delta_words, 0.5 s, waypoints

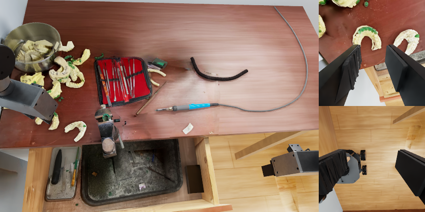R 390 567 80, 0 100 1, 100 0 5, 72. L -273 542 212, 0 100 5, 96 1 -26, 36. Camera 623, 8 90 42, 100 -9 0

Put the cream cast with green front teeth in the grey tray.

L right 10 down 10 near 2 tipaway 0 close 1
